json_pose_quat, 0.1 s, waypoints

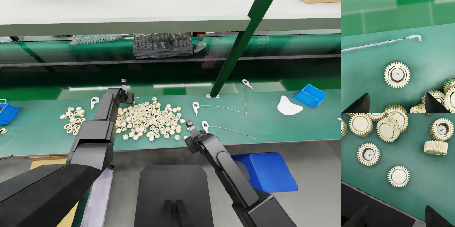R 380 -84 86, 37 20 -91, 49 -87 1, 50. L 656 297 63, 43 -3 -90, -8 -100 0, 49. Base. Camera 218 24 645, 50 0 -87, 0 -100 0
{"right": {"position": [0.380, -0.084, 0.086], "rotation": [0.052, -0.944, -0.248, -0.209], "gripper": 0.050}, "left": {"position": [0.656, 0.297, 0.063], "rotation": [0.008, 0.974, -0.038, 0.224], "gripper": 0.049}, "base": [0.000, 0.000, 0.000]}

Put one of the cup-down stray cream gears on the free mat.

{"right": {"position": [0.382, -0.084, 0.076], "rotation": [0.052, -0.945, -0.248, -0.208], "gripper": 0.049}, "left": {"rotation": [0.008, 0.974, -0.035, 0.224], "gripper": 0.050}, "base": [0.000, -0.001, 0.000]}
